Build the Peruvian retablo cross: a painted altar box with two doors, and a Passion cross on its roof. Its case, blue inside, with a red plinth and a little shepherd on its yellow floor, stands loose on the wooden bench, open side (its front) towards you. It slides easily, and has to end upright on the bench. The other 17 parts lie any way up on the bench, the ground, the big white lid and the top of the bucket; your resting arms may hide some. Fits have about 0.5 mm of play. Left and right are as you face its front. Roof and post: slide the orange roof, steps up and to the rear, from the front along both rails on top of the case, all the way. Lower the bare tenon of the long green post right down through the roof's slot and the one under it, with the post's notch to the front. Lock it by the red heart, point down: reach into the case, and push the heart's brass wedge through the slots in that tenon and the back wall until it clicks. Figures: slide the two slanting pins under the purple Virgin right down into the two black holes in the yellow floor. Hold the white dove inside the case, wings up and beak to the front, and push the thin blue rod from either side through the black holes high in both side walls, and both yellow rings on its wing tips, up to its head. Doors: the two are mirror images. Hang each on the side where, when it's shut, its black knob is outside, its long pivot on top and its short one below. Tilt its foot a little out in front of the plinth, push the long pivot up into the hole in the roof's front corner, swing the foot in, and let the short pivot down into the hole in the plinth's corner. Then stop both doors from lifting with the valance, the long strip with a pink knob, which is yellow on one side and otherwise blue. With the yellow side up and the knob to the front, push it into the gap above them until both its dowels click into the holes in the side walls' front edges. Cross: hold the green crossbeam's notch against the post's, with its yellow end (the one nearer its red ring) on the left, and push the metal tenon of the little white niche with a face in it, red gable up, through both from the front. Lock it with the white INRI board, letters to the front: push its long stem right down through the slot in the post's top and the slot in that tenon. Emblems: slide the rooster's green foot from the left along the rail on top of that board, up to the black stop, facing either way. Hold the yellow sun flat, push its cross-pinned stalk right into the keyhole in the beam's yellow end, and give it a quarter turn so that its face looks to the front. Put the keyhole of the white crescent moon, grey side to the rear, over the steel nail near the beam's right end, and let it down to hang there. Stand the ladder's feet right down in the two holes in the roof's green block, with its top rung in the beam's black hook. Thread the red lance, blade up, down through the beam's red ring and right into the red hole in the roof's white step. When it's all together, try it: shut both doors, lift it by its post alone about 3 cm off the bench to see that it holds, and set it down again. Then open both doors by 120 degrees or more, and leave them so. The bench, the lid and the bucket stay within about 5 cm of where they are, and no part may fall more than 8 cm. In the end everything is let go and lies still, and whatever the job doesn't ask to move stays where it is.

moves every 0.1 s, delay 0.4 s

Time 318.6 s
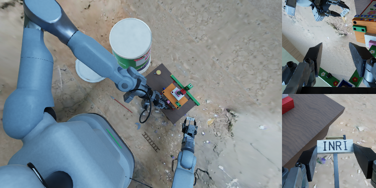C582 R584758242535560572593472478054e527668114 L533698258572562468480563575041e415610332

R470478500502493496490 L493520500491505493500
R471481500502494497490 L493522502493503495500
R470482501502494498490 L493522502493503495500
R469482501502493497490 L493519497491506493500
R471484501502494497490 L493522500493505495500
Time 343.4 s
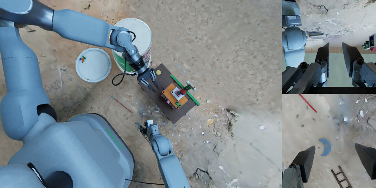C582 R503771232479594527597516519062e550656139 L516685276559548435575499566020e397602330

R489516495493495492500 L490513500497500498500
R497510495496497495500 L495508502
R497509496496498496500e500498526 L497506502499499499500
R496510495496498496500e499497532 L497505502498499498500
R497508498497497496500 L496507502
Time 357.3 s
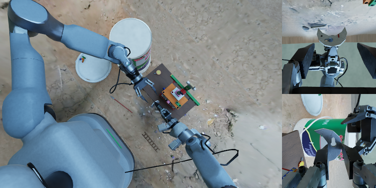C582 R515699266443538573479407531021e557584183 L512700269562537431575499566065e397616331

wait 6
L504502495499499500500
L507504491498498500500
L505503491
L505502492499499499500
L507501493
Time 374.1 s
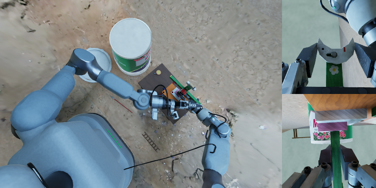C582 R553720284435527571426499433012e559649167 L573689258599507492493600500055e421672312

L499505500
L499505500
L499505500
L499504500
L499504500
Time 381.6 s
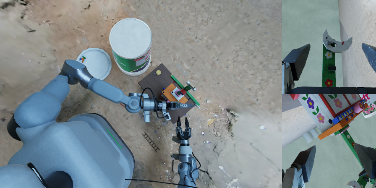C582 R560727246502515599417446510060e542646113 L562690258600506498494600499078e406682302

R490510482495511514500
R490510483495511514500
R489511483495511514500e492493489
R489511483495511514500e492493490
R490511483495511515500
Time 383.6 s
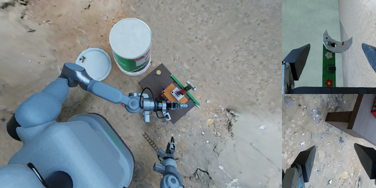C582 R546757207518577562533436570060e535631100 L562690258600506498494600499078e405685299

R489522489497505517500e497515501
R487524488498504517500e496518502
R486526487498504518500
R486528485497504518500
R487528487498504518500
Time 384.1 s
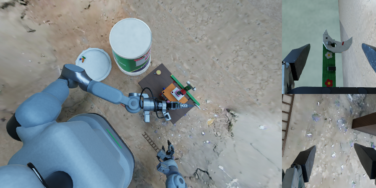C582 R539768201497583555558456569060e536635101 L562690258600506498494600499078e404686298

R488526488499503516500
R490524489500503513500
R491520491500502511500
R495512494499501506500
R496510495500501504500
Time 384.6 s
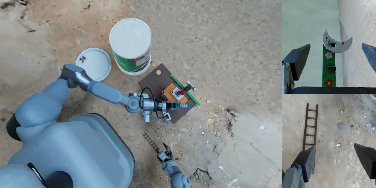C582 R530781194473580554573480566060e535645104 L562690258600506498494600499078e404686298

R494509497501501506500
R493510496500501506500
R495509496500500505500
R495507498500500504500
R496506498500501503500
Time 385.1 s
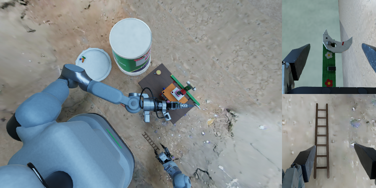C582 R526787192464575556577490564060e534653108 L562690258600506498494600499078e404686298

R496505499501501503500 Le498503496
R495506498501500504500 Le498503496
R495506498500500504500
R498503499
R499500502e496503498
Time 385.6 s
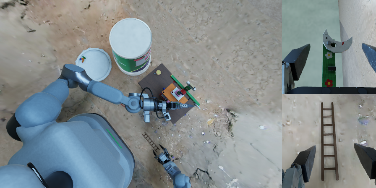C582 R525791190459572556578495563060e533657110 L562690258600506498494600500078e404686298

R498499502e496502498
R498500502
R498500502
R498500502
R498500502
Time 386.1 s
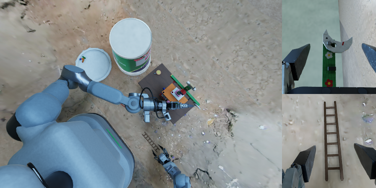C582 R524792189457571556578498562060e532660111 L562690258600506498494600499078e404686297

R498500502
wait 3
R491505508500500500486
R485509514500500500486
R486506513501500500490
R491507508
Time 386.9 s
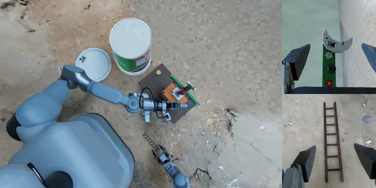C582 R523792190457571556578498563060e532661111 L562690258600506498494600499078e404686297

R493508507
R492508508
R495506504
R497506503
R498506502
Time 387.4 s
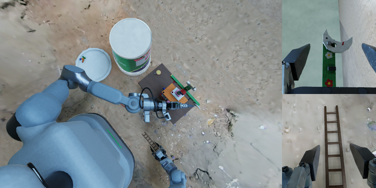C582 R518796195457570557578497563047e531664113 L562690258600506498494600499078e404686297

R498506503
R498506503
R498506503
R499504502
R501502500
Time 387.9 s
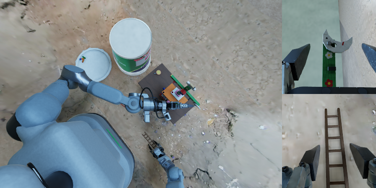C582 R515799198457570557578497563047e530667115 L562690258600506498494600499078e404686297

hold
hold
hold
hold
hold
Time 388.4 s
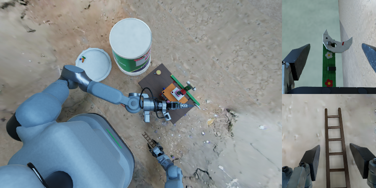C582 R515800199457571556578497563047e529668116 L562690258600506498494600499078e404686297

R500501500
hold
R499501501
hold
R499501501
hold
R500501501
hold
R500502501
R500500500
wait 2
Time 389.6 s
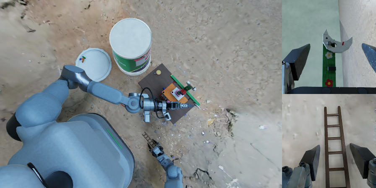C582 R515801199457571557578497563047e529669116 L562690258600506498494600499078e404686297

hold
R499500500500500500460
R499500499500500501460
R499501499499500501464
R499501499499500500470
R499501500500500500470
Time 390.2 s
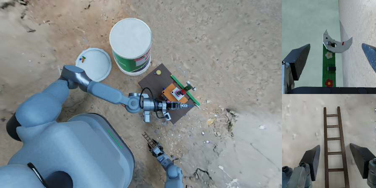C582 R515801199457570557578497563041e529669116 L562690258600506498494600499078e404686297

R500501499500500500470
R500501499
hold
R500490499 L493501504500503502524
R500480500 L487503507500506504524
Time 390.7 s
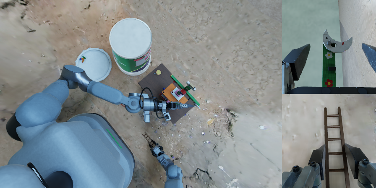C582 R515801199457570557578498562031e530668116 L562690258600506498494600499078e403685298

R501471505500497497490 L484502514500506505516
R501467510501495495490 L484500512500506505500
R505464519502493492490 L485500511501506504500
R507466522501490490490 L485500510501506504500
R504476519501493494490 L491500508500504503500
R505477519501493492490 L492499508500504502500
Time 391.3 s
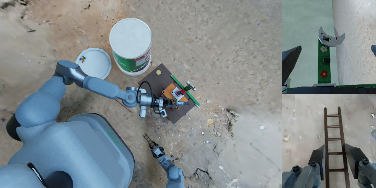C582 R516792199458573554576495565031e532662112 L556692261598514488486599499101e398681303

R508475517499490488490 L488501508500506504500
R505477518501492492490 L491501510501503503500
R505477520502492492490 L491499509501503502500
R509476517499490489490 L487502506500506504500
R505477518501493493490 L491501510501503503500
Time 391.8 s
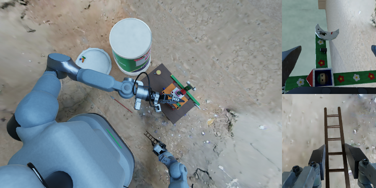C582 R520782205464580547565486574031e535654110 L551693264596520479480598501101e393674308

R506476519501492492490e501499501 L492500510501503502500
R510476517499489488490e502500503 L487502507500506504500
R505478520501493492490 L491502510500503503500
R504477519501493492490 L492501511500503503500
R508475518499489488490 L487503509500506504500
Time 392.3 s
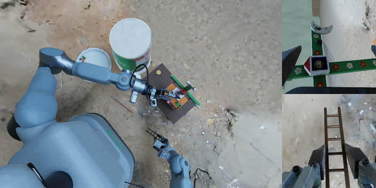C582 R524771213472587540548477584031e538651111 L545694267592525471474597503101e388667313

R504478519501492492490 L492503512501503503500
R503478519501492493490 L492503512501502503500e495495501
R509476517499490489490 L487503509500505504500e494493502
R506478518501492492490 L491502511500503503500
R504478517501492492490 L492502511501503503500
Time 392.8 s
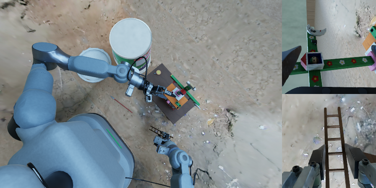C582 R528759222482591537530470590031e540651113 L539695271588531463469595505101e385661316

R508476518499489488490 L488503510500505504500
R504479518501492492490 L492503512501503503500
R504479517501492492490 L492503512501503503500
R509476517499490488490 L487502510500505504500
R504479518500492492490 L491503511501503504500
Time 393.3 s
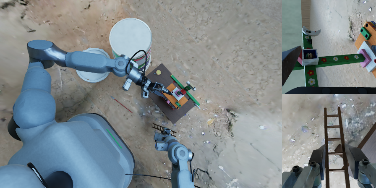C582 R533751228492594532512469594031e543652118 L534696273582536456464593507101e383658317

R505479516500492492490 L498501507
R509476517499489488490
R504479517501492492490
R504480516500492492490
R509476517498489488490
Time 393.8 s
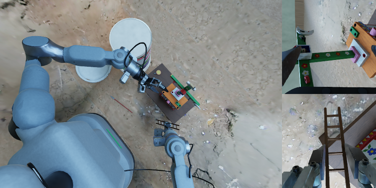C582 R537740236505595530491470595031e547653126 L529697277577541451459590511101e382654318

R505479516500492492490
R506480515500492492490
R509476517499489488490 Le501494503
R505480516501492492490 Le501493504
R505480514500492492490e512485517
